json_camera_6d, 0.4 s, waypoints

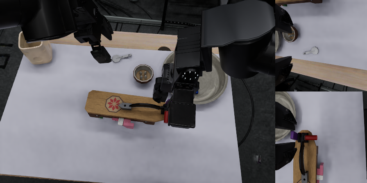R 95 25 638, 0 40 92, -99 -11 4, 30. L -89 -140 708, 30 24 92, 3 -97 24, 57. Camera 759, 0 -41 -91
{"right": {"position": [0.095, 0.025, 0.638], "rotation": [-0.114, 0.910, -0.398, -0.993, -0.106, 0.042], "gripper": 0.030}, "left": {"position": [-0.089, -0.140, 0.708], "rotation": [-0.954, 0.048, 0.296, 0.027, -0.969, 0.244], "gripper": 0.057}}

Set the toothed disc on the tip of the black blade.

{"right": {"position": [0.095, 0.025, 0.638], "rotation": [-0.115, 0.910, -0.398, -0.993, -0.107, 0.042], "gripper": 0.030}, "left": {"position": [-0.090, -0.140, 0.822], "rotation": [-0.927, 0.349, 0.139, -0.274, -0.881, 0.386], "gripper": 0.058}}
